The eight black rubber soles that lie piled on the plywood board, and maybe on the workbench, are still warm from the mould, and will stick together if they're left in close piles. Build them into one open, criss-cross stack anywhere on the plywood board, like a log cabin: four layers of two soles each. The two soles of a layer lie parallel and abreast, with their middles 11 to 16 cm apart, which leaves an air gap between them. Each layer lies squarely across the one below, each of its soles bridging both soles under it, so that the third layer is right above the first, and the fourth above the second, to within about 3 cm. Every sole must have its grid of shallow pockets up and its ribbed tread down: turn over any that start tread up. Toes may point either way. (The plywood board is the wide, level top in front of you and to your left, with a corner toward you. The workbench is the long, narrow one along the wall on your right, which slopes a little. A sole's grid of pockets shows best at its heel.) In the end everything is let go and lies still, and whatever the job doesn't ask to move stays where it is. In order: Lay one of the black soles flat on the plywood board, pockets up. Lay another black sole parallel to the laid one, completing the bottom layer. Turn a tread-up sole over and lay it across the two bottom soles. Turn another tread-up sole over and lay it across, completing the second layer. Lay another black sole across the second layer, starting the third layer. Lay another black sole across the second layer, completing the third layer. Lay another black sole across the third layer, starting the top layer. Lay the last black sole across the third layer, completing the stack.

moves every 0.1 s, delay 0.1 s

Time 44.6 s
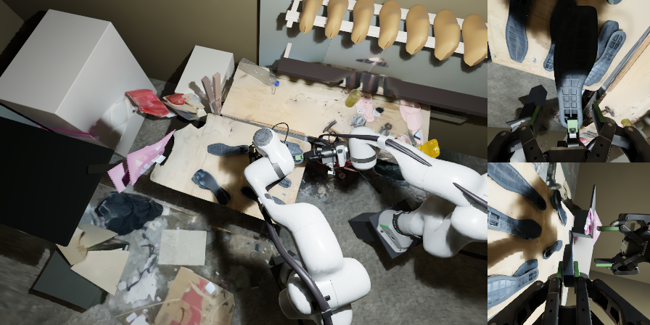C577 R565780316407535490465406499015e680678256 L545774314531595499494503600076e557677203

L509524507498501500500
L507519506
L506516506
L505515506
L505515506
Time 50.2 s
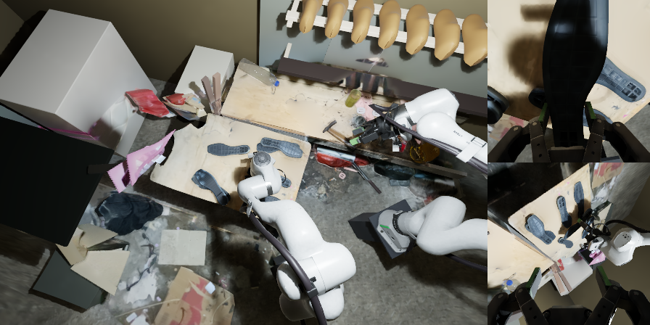C577 R613742328432571482455440434086e719673240 L520818295500599490599501512056e551682211

L487515478504531504490
L491520480503524503490
L493525482503518503490
Re496499497 L496527486502512502490
Re496499496 L498528489501508501490
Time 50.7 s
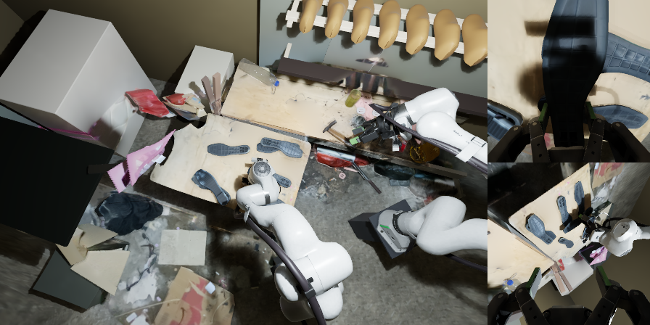C577 R613741329432571482455440434086e719673240 L515825290495600494599504486056e549683211

L499523492501506501490
L499517494501505501490
R498500499 L499509494501504501490
R498500499 L498503494500504501490
R498501499 L498499495500504502490
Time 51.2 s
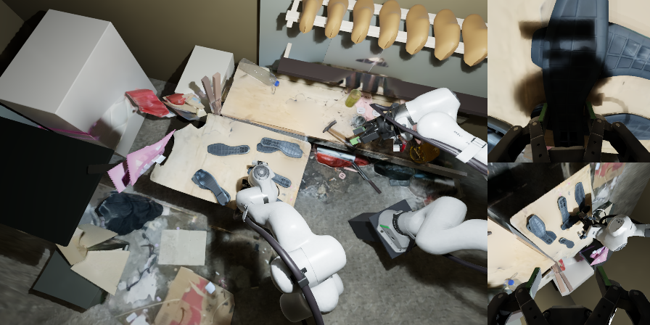C577 R614741329432571482454440434086e718673239 L516833289495600495599504483056e547685215

L498497495500504502490
R500502500 L498497495500504502490
R500502500 L498497495500503502490
R501502500 L498497495500503501514
L499498494500502501514
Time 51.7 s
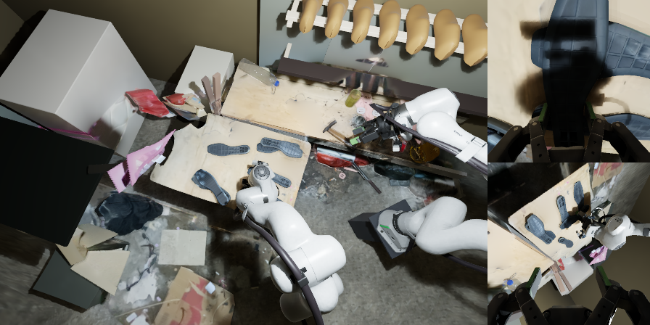C577 R613741329432571482455440434086e718673239 L515833289494600495598505481056e547685215

L500484495500501501514
L502470497501501500508
L491465501501495500500
L479465502501488499500
L480475500500487498500
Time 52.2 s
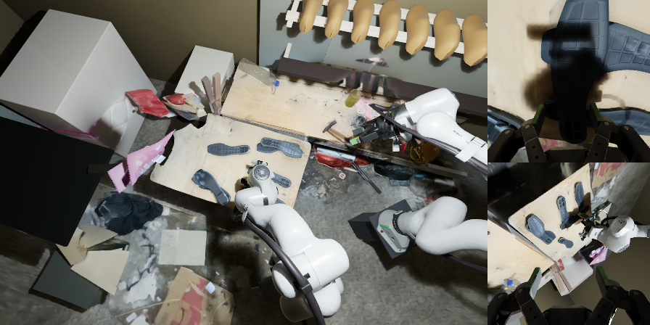C577 R613741329432571482455440434086e718673239 L512827289492600496598507481070e548683212

L473482503500482497500
L469486505500479496500
L474490507500480496500
L472486509501479496500
L471484511501477495500
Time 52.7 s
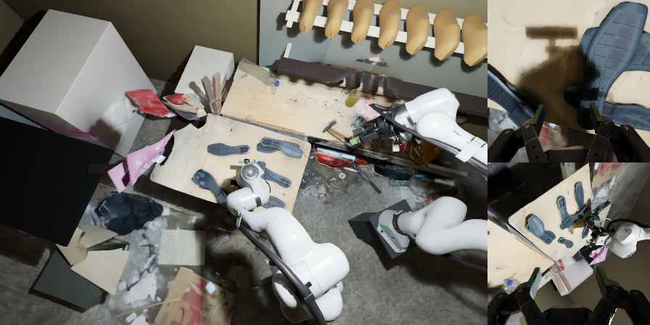C577 R613741329432571482455440434086e718673239 L500819289492600497600508499070e547682209

L477486511501479495500
Re495499498 L474484512501478495500
Re495499497 L472483513501476495500
L477487513501479495500
L475486513501479495500
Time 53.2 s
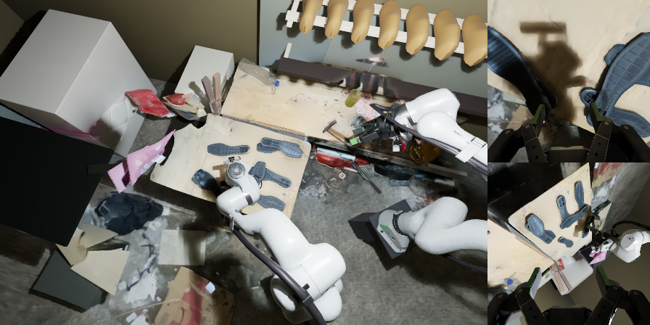C577 R613741329432571482455440434086e717673238 L487811291494600498597506525070e545682208

L476488513501479495500
L477488513501480495500
L484493512500484495500
L488495512500486495500
L491497512500487495500
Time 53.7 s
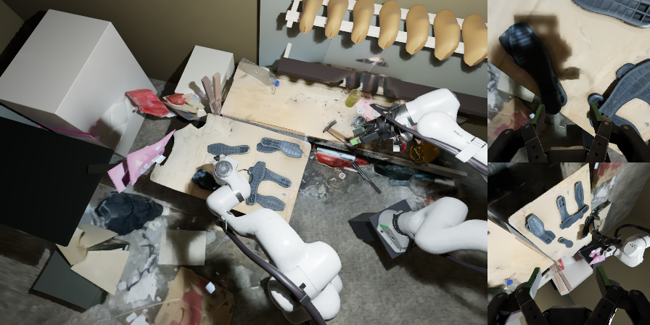C577 R614741328432571482455440434086e717673238 L478805292495600499591505541070e543683208

L492497512501488495500
L493498511501489495500
L494498510501490495500
L495499510500491495500
L496499510500491496500
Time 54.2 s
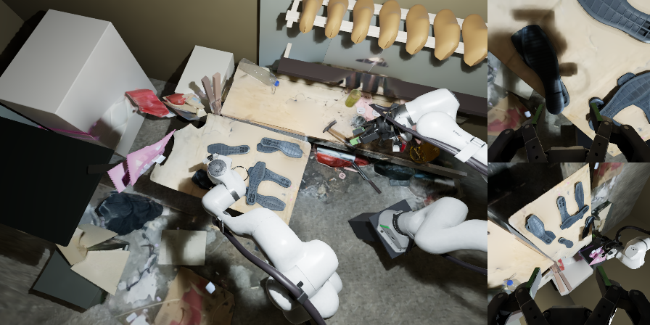C577 R613741328432571482455440434086e717673238 L473802293496600500587504550070e542684209

L497500511500491496500
L498501510500492496500
L501502509500494495500
L502503509500495495500
L504504509500495495500
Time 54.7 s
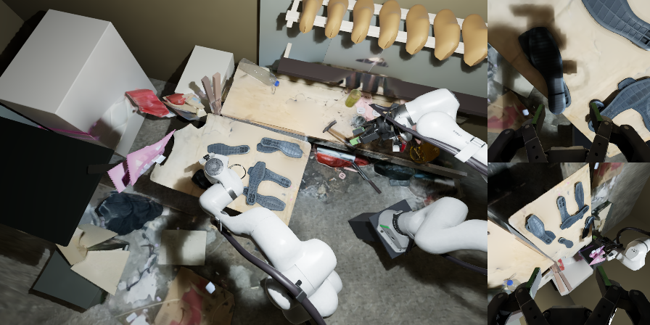C577 R613741328432571482455440434086e717673238 L471801293496600499584504554070e541684209

L504505508500496496500
L505505508500496496500
L505505508501496496500
L504504508501497496500
L503503506500498497500
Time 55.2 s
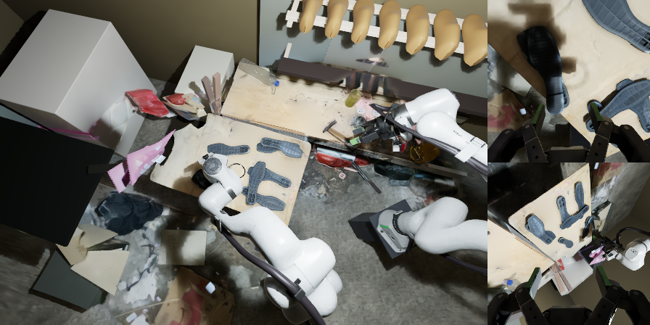C577 R613741328432571482455440434086e717673238 L471801294498600500583502556070e540685210

L502501504
L501500502
hold
hold
hold
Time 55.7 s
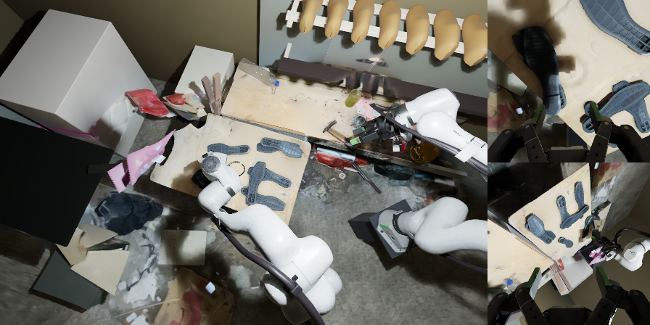C577 R613741328432571482455440434086e717673238 L472802296500600499582500557070e539686212

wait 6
L500508493499500501500
L498517487497500502500
L496529479495500502500
L492539474494500504500
L488540475494501505500
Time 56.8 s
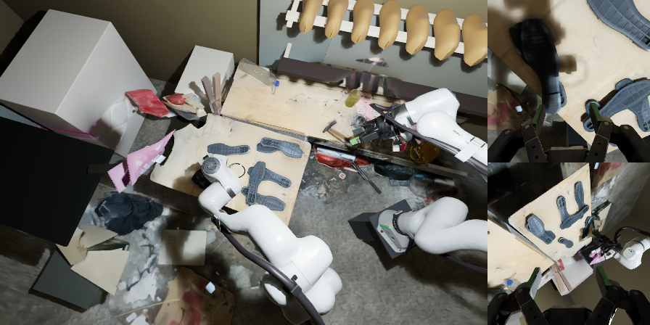C577 R613741329432571482455440434086e717673238 L473806292502600497582500558070e539686212

L487543475494501506500
L487543475494501506500
L487539477494501506500
L488538480495501505500
L489537484496501505500
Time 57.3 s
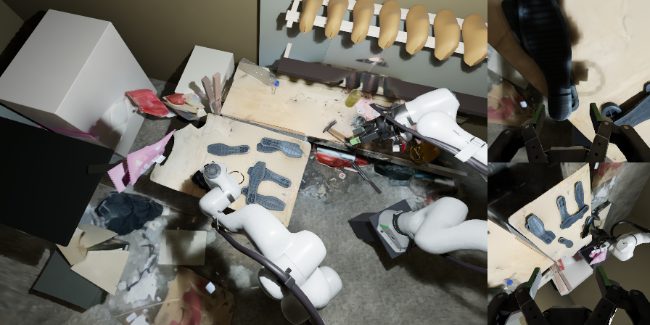C577 R613741329432571482455440434086e717673238 L471820283500599489582506557070e536689215

L490534489498501505500
L490531492499501505500
L491524495499501505500
L492517496499501504500
L492510498500501504500
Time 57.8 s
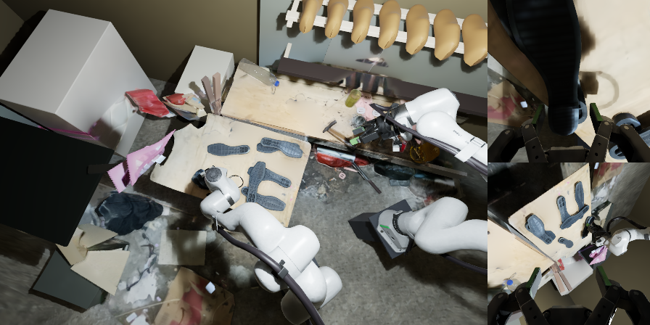C577 R613741329432571482455440434086e717673238 L470831280499599487581508558070e533693219

L492506499500501504500
L492504499500501504500
L492503499500501504500
L492503499500501504500
L492503499500501504500
L494503498500501503460
